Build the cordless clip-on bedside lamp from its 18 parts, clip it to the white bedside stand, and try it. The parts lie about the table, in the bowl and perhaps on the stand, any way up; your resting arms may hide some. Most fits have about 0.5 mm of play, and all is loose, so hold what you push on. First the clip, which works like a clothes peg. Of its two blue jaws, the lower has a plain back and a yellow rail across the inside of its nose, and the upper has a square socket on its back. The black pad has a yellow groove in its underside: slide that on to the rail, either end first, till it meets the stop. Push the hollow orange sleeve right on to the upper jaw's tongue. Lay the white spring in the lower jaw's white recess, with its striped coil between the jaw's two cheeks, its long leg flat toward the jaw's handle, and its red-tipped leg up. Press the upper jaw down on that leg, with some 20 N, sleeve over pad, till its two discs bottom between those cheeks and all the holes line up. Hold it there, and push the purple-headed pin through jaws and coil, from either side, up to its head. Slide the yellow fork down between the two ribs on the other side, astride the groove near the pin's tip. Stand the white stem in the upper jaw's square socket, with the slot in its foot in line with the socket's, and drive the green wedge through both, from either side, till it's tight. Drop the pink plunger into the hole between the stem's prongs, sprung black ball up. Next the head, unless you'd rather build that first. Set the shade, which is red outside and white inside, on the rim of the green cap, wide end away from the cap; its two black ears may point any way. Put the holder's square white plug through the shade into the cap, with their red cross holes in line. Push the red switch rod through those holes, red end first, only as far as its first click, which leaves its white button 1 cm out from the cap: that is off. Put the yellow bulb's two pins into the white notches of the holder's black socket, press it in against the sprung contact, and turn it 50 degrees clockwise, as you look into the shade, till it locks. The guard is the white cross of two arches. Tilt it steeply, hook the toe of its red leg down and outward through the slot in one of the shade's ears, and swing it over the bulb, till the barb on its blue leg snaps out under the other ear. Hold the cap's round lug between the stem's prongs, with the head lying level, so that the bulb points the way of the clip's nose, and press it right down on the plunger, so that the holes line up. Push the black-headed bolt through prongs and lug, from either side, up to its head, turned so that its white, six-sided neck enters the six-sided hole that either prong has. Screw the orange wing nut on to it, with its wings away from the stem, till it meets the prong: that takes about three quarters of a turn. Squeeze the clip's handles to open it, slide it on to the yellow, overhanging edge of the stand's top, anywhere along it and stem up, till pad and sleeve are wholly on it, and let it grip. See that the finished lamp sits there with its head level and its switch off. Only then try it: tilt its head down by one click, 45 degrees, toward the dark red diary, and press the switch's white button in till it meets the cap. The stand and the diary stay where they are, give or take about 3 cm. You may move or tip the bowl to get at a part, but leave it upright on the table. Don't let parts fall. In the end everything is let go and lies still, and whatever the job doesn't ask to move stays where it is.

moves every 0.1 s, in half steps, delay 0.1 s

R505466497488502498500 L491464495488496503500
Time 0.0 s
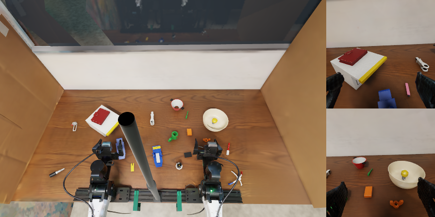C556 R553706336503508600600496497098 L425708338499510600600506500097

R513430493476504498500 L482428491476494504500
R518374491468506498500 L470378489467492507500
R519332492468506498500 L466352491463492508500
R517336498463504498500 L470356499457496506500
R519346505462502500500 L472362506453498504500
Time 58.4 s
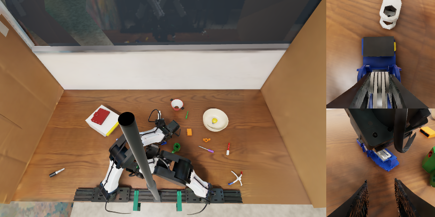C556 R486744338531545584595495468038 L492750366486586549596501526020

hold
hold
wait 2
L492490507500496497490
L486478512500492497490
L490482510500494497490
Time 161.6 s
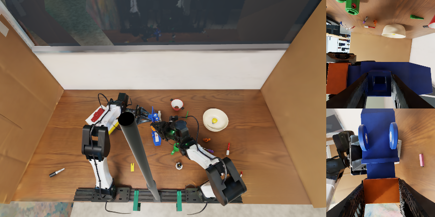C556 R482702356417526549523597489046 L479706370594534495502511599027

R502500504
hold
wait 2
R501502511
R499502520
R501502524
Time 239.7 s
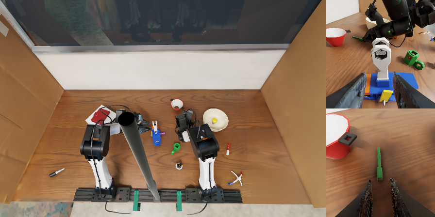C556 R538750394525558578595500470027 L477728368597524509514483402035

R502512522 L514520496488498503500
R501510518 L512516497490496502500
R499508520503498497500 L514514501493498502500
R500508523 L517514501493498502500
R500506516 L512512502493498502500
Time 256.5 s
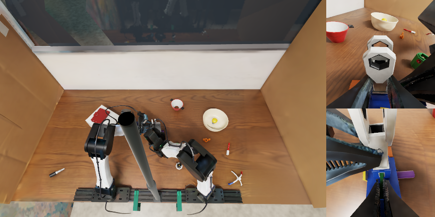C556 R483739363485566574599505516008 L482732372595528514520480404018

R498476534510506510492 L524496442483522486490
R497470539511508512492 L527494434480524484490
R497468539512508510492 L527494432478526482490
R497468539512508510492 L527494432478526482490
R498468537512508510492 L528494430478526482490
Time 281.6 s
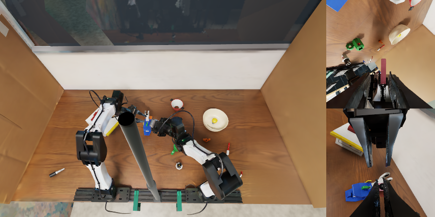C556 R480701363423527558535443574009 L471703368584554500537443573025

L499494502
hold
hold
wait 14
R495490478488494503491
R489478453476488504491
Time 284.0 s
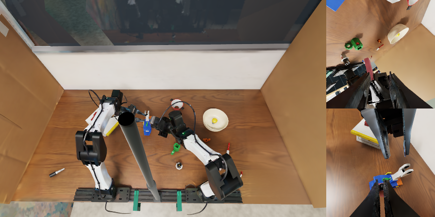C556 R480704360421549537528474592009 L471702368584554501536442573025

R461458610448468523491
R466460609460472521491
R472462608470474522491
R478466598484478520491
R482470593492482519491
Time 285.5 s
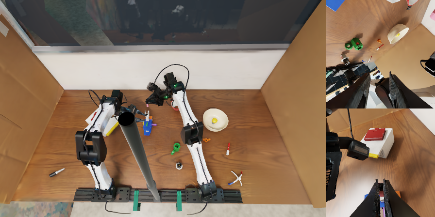C556 R471697394413549497510522597009 L471702368584554501536442573025

R494508501499496504491
R497506500
hold
R500496500
hold
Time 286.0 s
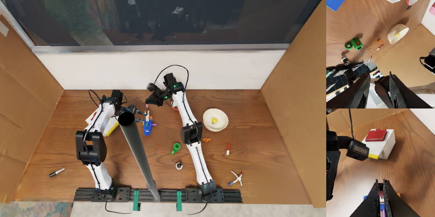C556 R471698394412547496507523597009 L471702368584554501536442573025

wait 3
R502508501
R503514500
R506520499
R504520498
R501516496
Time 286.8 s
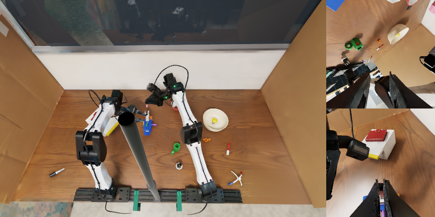C556 R470703395412547495506523597009 L471702368584554501536442573025

R500486484500500500491
R503462487506502502491
R508460491509502502491
R509466489
R508472491
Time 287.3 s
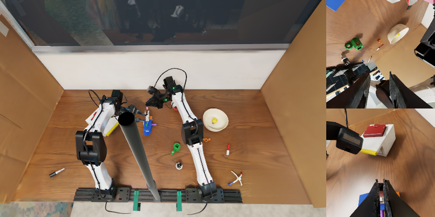C556 R470706395412547494506524597009 L471702368584554501536442573025

R506474492
R505472494
R505472494
R505472494
R505474494
R504480495
R503492500
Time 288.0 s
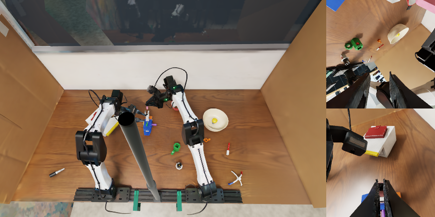C556 R471702394412546495506522597009 L471702368584554501536442573025

R502504501
R503510503
R503508503
R503508503
R502506504
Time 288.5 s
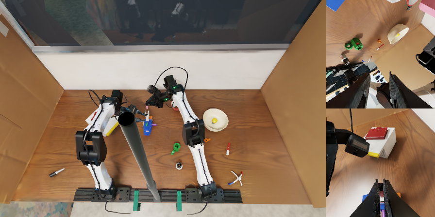C556 R471702394412547496507522597009 L471702368584554501536442573025

R502506504
R502506504
R500504503
R500504503
R500504503
R502504501
hold
R499504502
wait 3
L506514487516502515500
L510526472532504531500
L505536465553504553500
L505536468567502567500
L493542479576498574500
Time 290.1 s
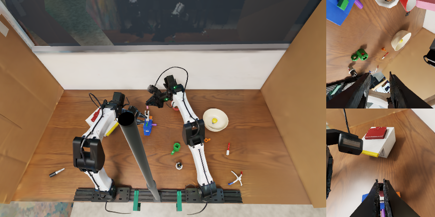C556 R471702394412547496507522597009 L472705366573566516550432554025

L481552485577494580500
L473558489577490583500
L467558494580488585500
L463552496584486588500
L457546496585486589500
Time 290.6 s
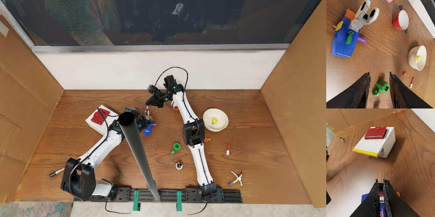C556 R471702394412547496507522597009 L475711363542570558579441514025

L451550497582486589500
L448556494578484591500
L449544493570482585500
L452536492561482580500
L456522498547482566500
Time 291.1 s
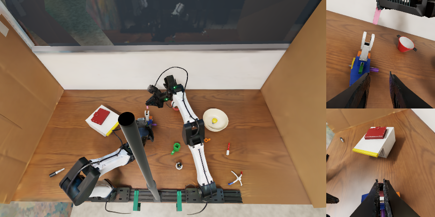C556 R471702394412547496507522597009 L473715365515535593597475494025

L464512500535482556500
L474514494517488542500
L482520488505492529500
L484520485499496520500
L491518485498498512500
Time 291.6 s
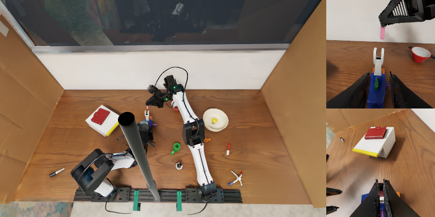C556 R471702394412547496507522597009 L470714367503521598600497498025

L494518485498498509500
L494518485498498506500
L496516489
L497510495
L500504497
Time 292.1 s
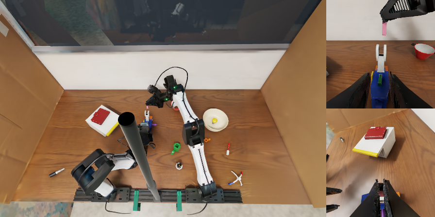C556 R471702394412547496507522597009 L469716365501522598600501499025

hold
hold
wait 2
R495504496
R492510494
R492516494
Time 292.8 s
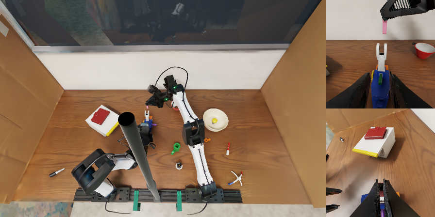C556 R471703395411546497507521598009 L469717365501522598600501499025

R497518488495500496491
R496502486
R493500487
R491504485498500499491
R494502485
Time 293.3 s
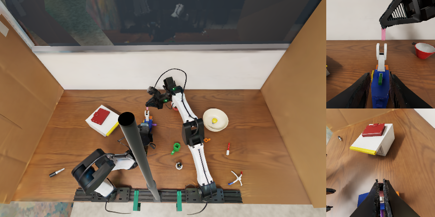C556 R470708395412547496508523597009 L469717365501522598600501499025

R497494485
R498480486
R499472489
R497472488
R499472489
R499472489
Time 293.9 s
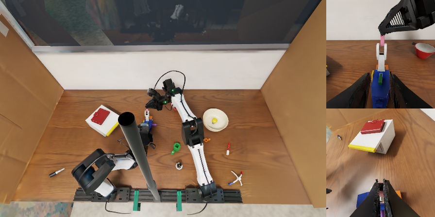C556 R470711394412548495508525596009 L469717365501522598600501499025

R499472489
R498478493
R500490497
hold
R500508500
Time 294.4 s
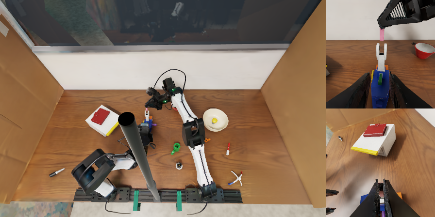C556 R469706393412548496508523597009 L469717365501522598600501499025

R500506500
R500506500
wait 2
R501512498
R500520497
R501524493
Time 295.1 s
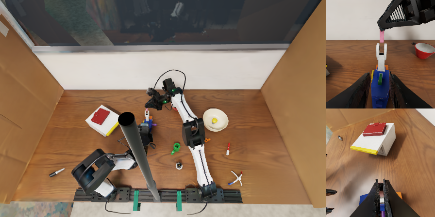C556 R469709393412548496508524597009 L469717365501522598600501499025

R501514493
R499504492
R498498493
R499500494
R499502494
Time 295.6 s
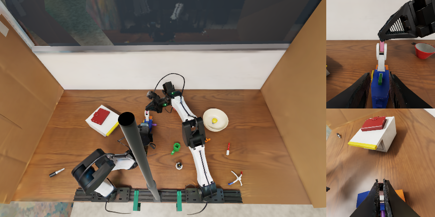C556 R469714392412548495508524597009 L469717365501522598600501499025

R501502496
R500498497
R500494497
R500494497
R500494497
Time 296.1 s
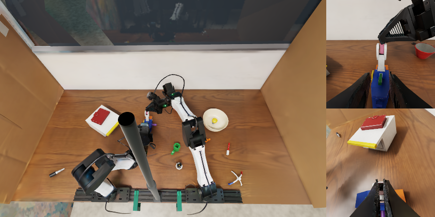C556 R469715392412548496508524597009 L469717365501522598600501499025

R498494499
R498494499
R498494499
R498494499
R500494500
R502496501
R502496501
hold
R501502498
R501508498
R501512498
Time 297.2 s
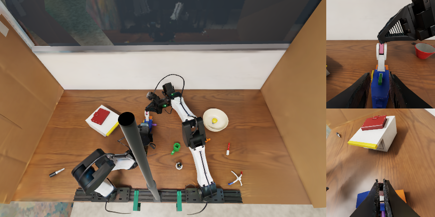C556 R469715391412548496508523597009 L469717365501522598600501499025

R501516498
R501512498
R500510500
R500510500
R502508501
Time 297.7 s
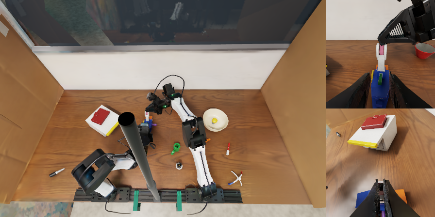C556 R469716391412547496508523597009 L469717365501522598600501499025

R502508501
R502508501
R502508501
R502508501
R502508501
R502508501
R500506503
R500506503
R500506503
R499506502
R499504502
R500504503
R500504503
R500504503
R499504502
R499504502
R500504503
R500504503
R500504503
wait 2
R502504501
R500506500
R500506500
R500506500
R500506500
R500506500
R500506500
R501506498
R501506498
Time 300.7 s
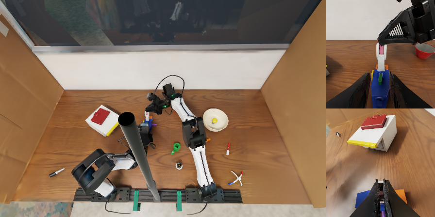C556 R469716391412547496508522597009 L469717365501522598600501499025

R501506498
R500506497
R501506498
R501506498
R500506497
R500504497
R500504497
R501504498
R501504498
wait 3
R501498498500500500514
R500498497500500500513
R500498497500500500510
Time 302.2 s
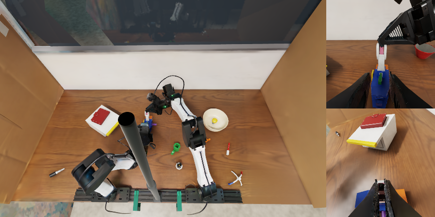C556 R469718391413548496508523597021 L469717365501522598600501499025

R498492499
R500490500
R500490500
R498490499
R498490499
R498490499
R498490499
R498490499
R498492499
R500492500
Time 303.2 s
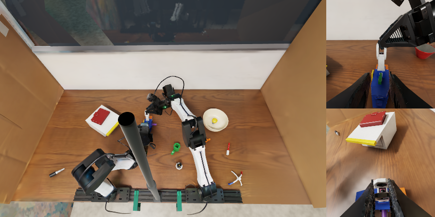C556 R469718391413548496508523597021 L469717365501522598600501499025

R500492500
R498492499
R498492499
R498492499
R500492500
R500492500
R500494500
R500494500
R500494500
R500494500
R500494500
R500494500
R500494500
R500496500
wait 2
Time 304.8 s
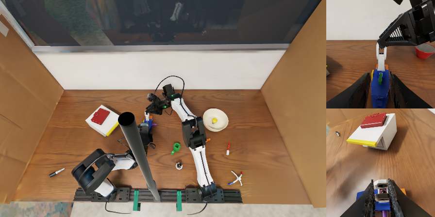C556 R469717391412548496508523597021 L469717365501522598600501499025

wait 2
R521448509507502503500 L503498497500518503500
R543394519515504504500 L505494494500534503500
R546386519513506503500 L523506485498560509500
R546394529516508503500 L538518479494580513500
R541462523492520494500 L561524482495594519500
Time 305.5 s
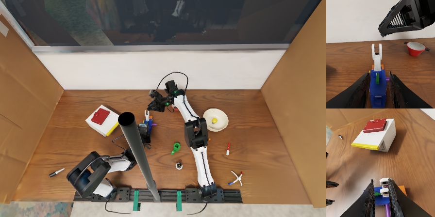C556 R475704391412548499511524597021 L469717364521523595598502478025

R536524519470530483500 L575516486496602517500
R546554526448552476500 L578520476497610520500
R558564534433568469500 L579526466495614519500
R570560538425584468500 L581526457496620517500
R576554540425592468500 L577524452499624514500
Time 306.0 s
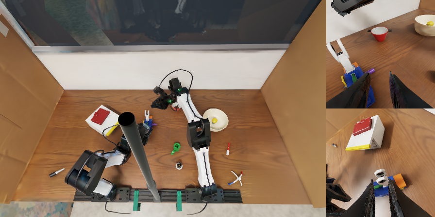C556 R481708395419559507540545580021 L479724361567538564567506426025

R581550539427598472500 L569516453502620510500
R584548539432602473500 L559506455509612502500
R589546536435606479500 L555500454512602497500
R592546533439610480500 L552500454515592494500
R596542531444614483500 L537506460515574491500
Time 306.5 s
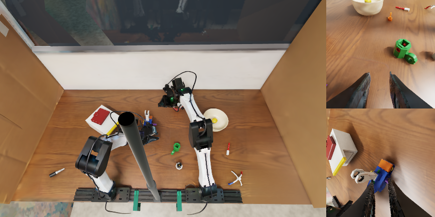C556 R494716400438575521578559520021 L489732351586550503507494400025

R597536532448616484500 L524514463513560490500
R601532530456618488500 L516510477513540490500
R607530527460620489500 L513500493514524488500
R611526522466624491500 L512492504512512489500
R611522522471626492500 L510494503505508491500
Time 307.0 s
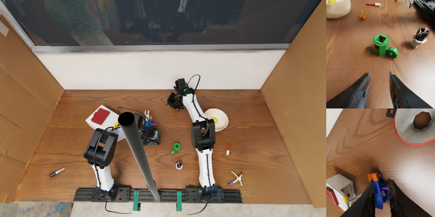C556 R509720404461586532570550450021 L491735346586549485484498401025

R609518518477622494500 L507496503501506493500
R607516514484618495500 L507496503501504493500
R589518510489596494500 L506498502
R572518509493576492500
R536550503490546490500
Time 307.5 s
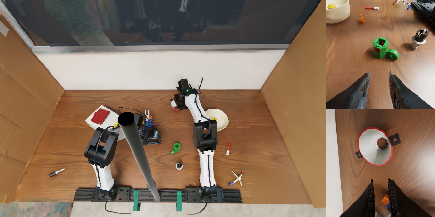C556 R522722406484591539526542413021 L492734346587547483481499402025

R510582498487526487500
R505578497487514487500
R507572495487508487500
R511562496490506487500
R515556497490504487500
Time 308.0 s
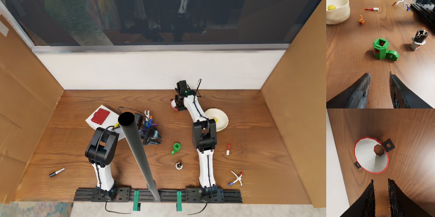C556 R522726406488591539517541410021 L493734346587546483481499402025

R515554497490504487500
R515552497490504487500
R512544497492502491500
R507526498495502493500
R504510498
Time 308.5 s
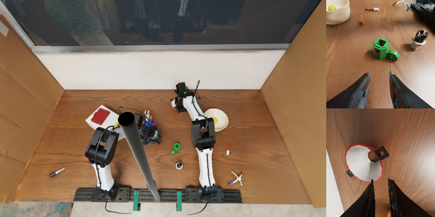C556 R524732406493593536517536408021 L493734346587546483481500402025

hold
hold
hold
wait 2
R512518507
R524534514499500502500
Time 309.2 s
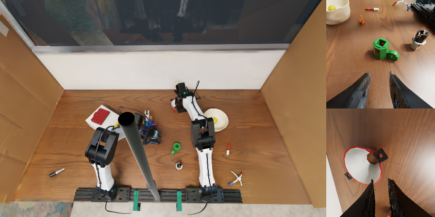C556 R524733406494593535518536408021 L493734346587546483481500402025

R503526531505500504500
R486510537510498503500
R480492538513498503500
R485488532510498503500
R489492527509498502500
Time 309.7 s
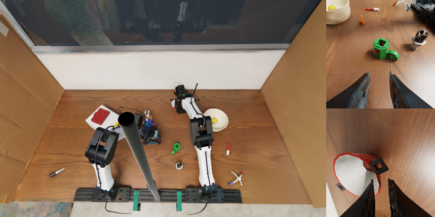C556 R524740408494594535518535408021 L493734346587546483481499402025

R493498525509498502500
R495494522509500502500
R496494517506500502500
R497498513
R497502513
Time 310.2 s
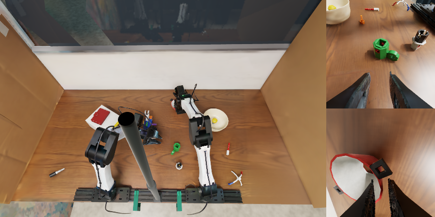C556 R524743410494593535518536408021 L493734346587546483481499402025

R497504510502500501500
R498508506
R498510506
R498500509
R498496509
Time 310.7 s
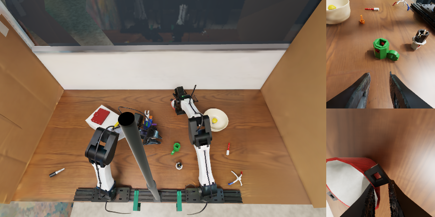C556 R523746410494594535518535408021 L493734346587547483481500402025

R498496506
R498496506
R498496506
R498496506
R499496504
R499496504
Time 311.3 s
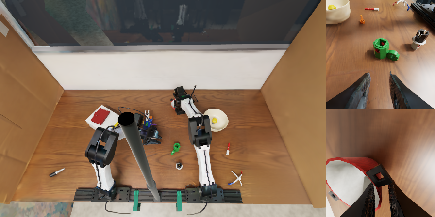C556 R523746410494593536518536408021 L493734346587547483481500402025

R497496503
R499496504
R499498504
R499498504
R497496503
R499494504
R499494504
R499494504
R499494504
R497494503
R499494504
R500494503
R500494503
R500496503
R499496502
R500496503
R500496503
R499496502
hold
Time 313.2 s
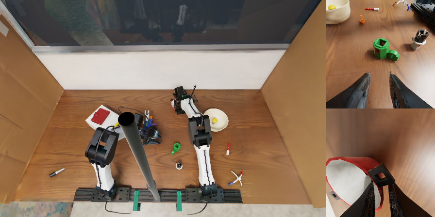C556 R523745411493593536518537409021 L493734346587547483481500402025

hold
R501500498500500500478
R501500498500500500478
R501500498498500499495
R501500498498500499495
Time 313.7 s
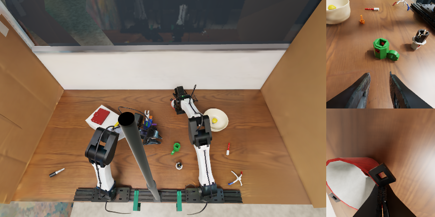C556 R523745411493593536518537409005 L493734346587547483481500402025

R501500498500500500495
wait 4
R501458498502500501495
R501416498504500501495
R504416483502496501495
R505424471503490500495
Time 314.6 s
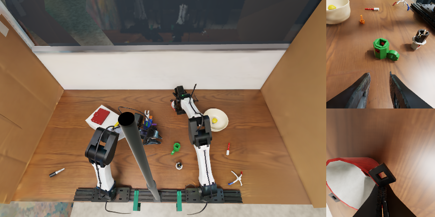C556 R524743408494595532518532407005 L493734346587547483481500402025

R512434438503478500495
R518450404503468500495
R514460370500454500495
R509462351500444500495
R498464337501434498495
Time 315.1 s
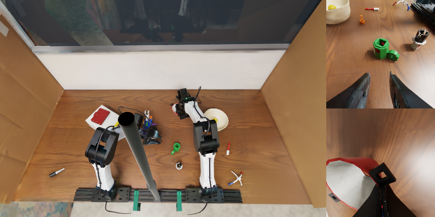C556 R526735388489595529534531411005 L493734346587547483481500402025

R487466333501428498495
R490468333501428498495
R495474334501428498495
R494478331498428499495
R495480334500428500495
